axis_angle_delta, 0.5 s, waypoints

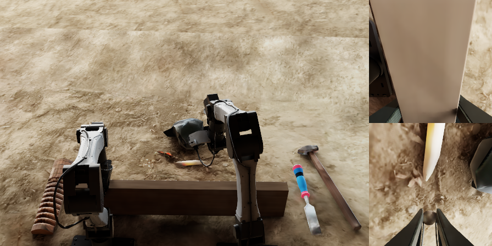R 408 -115 66, 19 5 -98, 94 30 19, 18. L 147 249 115, -2 1 -100, 100 4 -2, 40. Camera -841 -82 1266, 76 5 -65, 6 -100 0

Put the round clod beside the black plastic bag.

right position: 4.5 -0.7 -3.0; rotation: -0.23 -0.39 0.89 4.5; gripper: 1.2
left position: 0.0 0.0 0.0; rotation: 0.98 0.21 -0.05 0.3; gripper: 0.0
